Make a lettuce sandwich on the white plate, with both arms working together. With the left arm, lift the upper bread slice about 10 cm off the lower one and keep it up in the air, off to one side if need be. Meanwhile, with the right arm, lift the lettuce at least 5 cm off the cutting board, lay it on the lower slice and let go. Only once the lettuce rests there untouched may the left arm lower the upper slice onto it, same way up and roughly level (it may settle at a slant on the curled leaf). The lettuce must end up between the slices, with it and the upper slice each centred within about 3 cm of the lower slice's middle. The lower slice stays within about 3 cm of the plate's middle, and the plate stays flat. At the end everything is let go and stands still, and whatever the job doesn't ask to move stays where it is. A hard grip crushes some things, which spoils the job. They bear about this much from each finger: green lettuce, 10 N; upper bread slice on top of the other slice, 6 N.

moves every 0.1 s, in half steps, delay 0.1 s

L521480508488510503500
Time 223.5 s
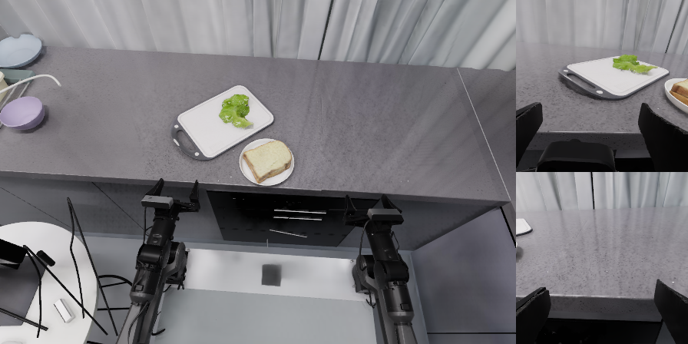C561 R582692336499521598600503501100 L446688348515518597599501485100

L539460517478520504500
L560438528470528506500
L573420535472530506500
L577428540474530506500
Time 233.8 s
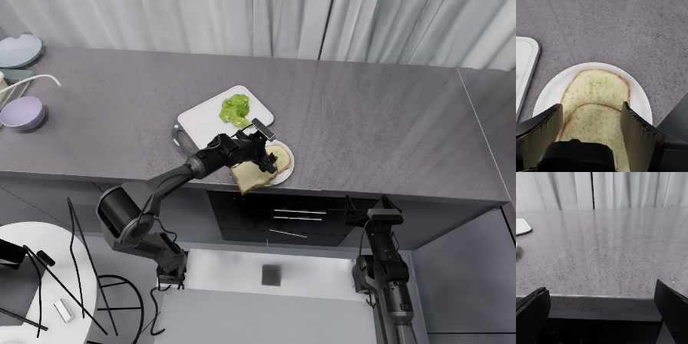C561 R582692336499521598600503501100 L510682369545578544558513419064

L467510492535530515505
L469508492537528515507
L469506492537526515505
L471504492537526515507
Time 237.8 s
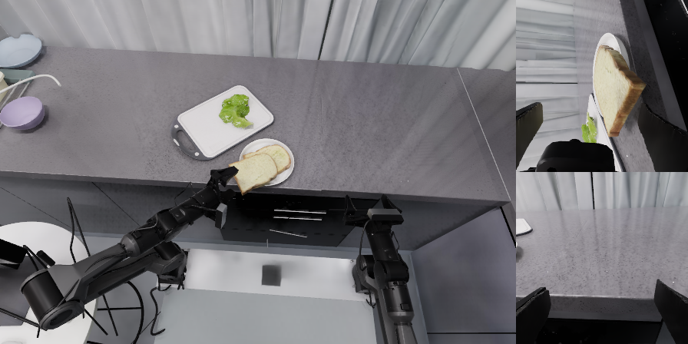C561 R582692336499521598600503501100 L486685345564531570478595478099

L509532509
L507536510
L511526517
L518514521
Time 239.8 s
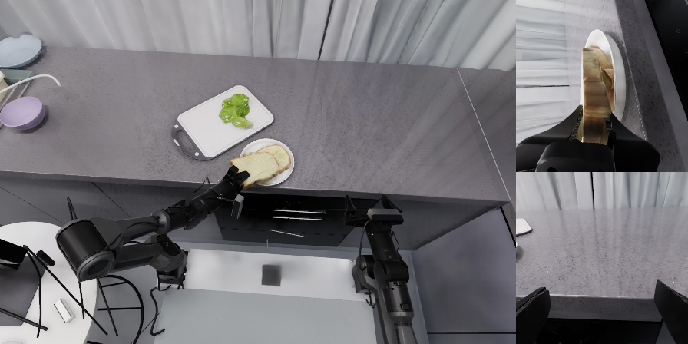C561 R582692336499521598600503501100 L496693354564534569476594476014

L498476498509500491500
L496466498515500487500
L496454498519500483500
L494446498521500480500
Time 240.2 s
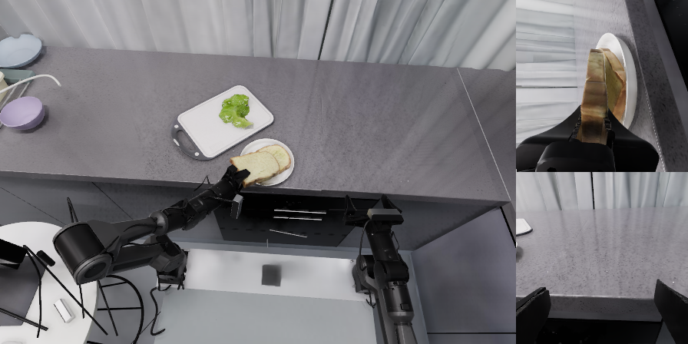C561 R582692336499521598600503501100 L496688354566526571481597482014

L494436498523498480500
L494430498523500480500
L494426498523500480500
L496424498522500478500
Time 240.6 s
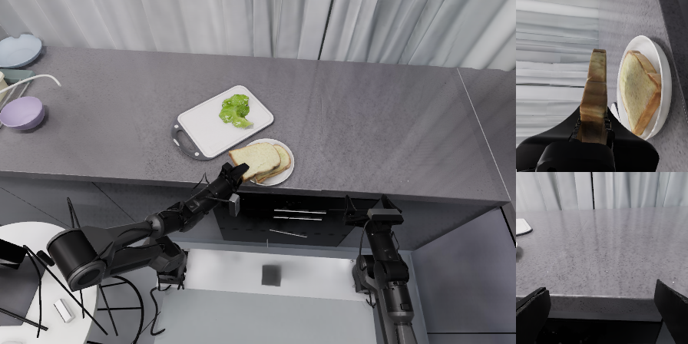C561 R582692336499521598600503501100 L495679354567513573490599492014

L500444498517500485500
L500462500511500489500
L500480500506500496500
L500486500
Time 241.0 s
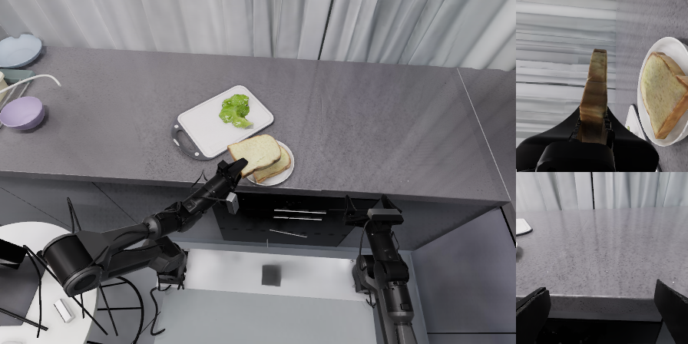C561 R582692336499521598600503501100 L495673354568503573497600499014

L502488502
L502490502
L502492502
L500496500
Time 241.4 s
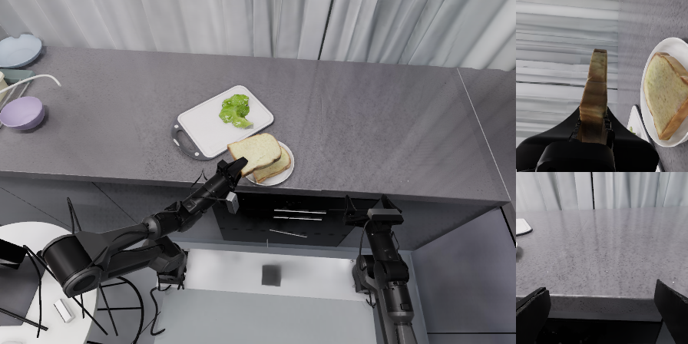C561 R582692336499521598600503501100 L495672354568502573498600500014

hold
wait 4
R492476507496496498500 L473500514500488500500
R485454513492492499500 L446502528500478500500
R483444515492492499500 L438504533498476500500
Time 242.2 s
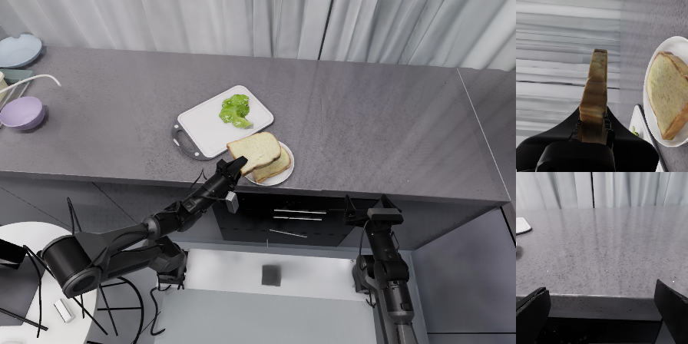C561 R582691337498523597600503501100 L494670355566500575499600501014

R478428526494488498495 L434514533496474502500
R472424532492486497495 L434520531494474502500
R471420536490486497500 L434522531494474504500
R467422543490486497500 L434522531492472505500
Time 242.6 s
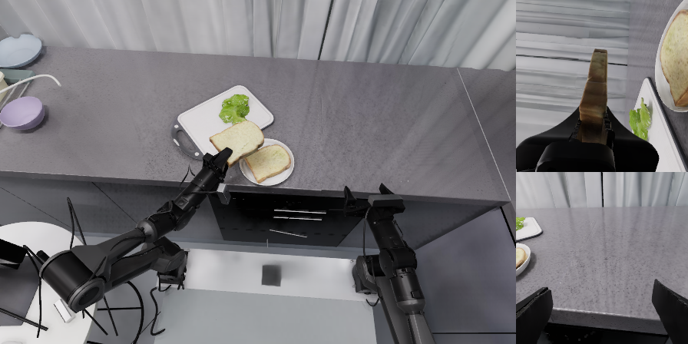C561 R578681341492528596600503507096 L483669361554497584501600503014

R464426549490486495500 L436522531492472505500
R462428553490484495500 L434522531492472505500
R473444538494490496500 L452522522494480502500
R471450542494490496493 L450520522494480502500
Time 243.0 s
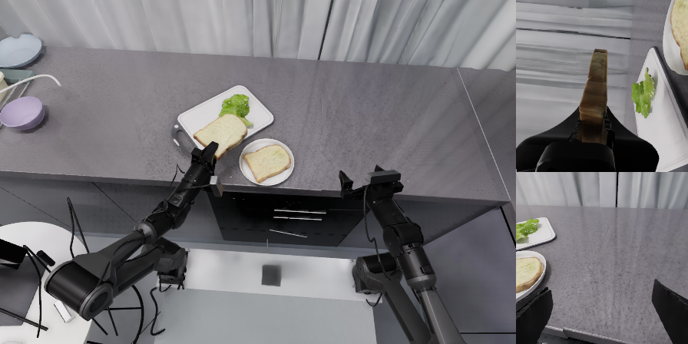C561 R572670349485536592599502516096 L472669367538498592499600503014

R464450549494488496493 L446520524494478502500
R454444560492484497500 L438518531494474500500
R467454543496488496500 L458518523494482500500
R463458543496488496500 L456516525494482500500
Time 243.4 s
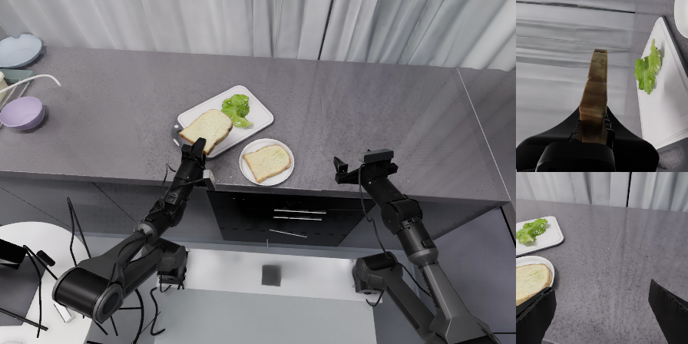C561 R567664357479542588598502522089 L464669371527498596499600502014

R456462550494486496500 L446514530494478500500
R448454560494484496500 L436510535496474500500
R463462543498488498500 L456506525498482500500
R459468541498488498494 L456504525498482500500
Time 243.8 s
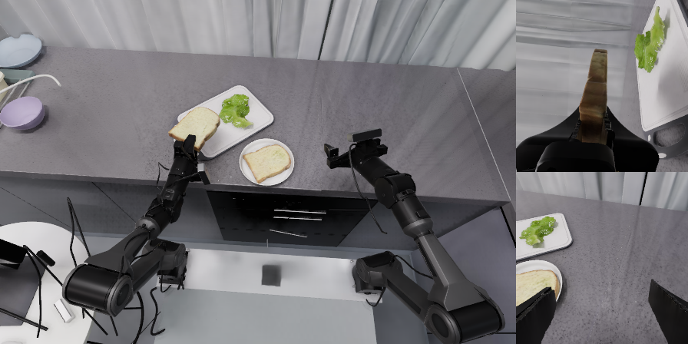C561 R561662365475547584596501528089 L456671375516500599499600500014

R451466546498488498494 L448504530498480500500
R440464555496486498500 L436504535498476500500
R457468537498490500500 L454504528498482500500
R457472537500488498500 L477504514498492500500
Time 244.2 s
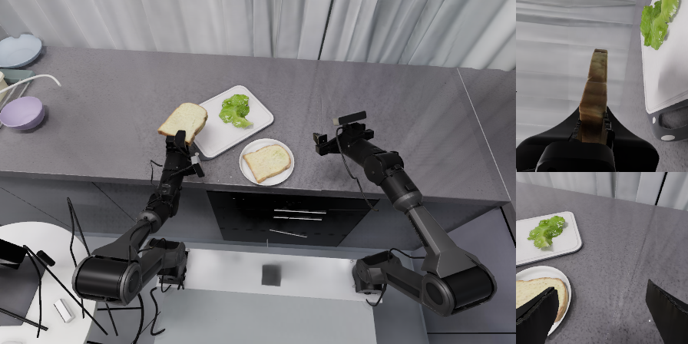C561 R553661374470552580594501534084 L448671379505501600499600500014

R451472540500488498500 L490504507
R440472551498484498500 L494504504
R454470532500488500500 L498504504
R452472528500488500495 L500504502
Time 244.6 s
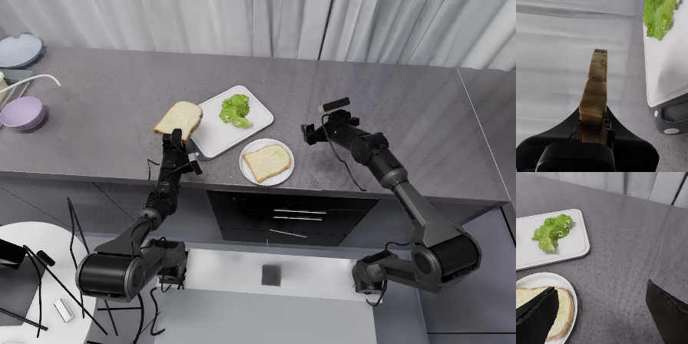C561 R544663384466557575591501540084 L446671380502501600499600499014

R446474530500488500495
R437476539500484500500
R454472524502488500500
R451472520502488500500
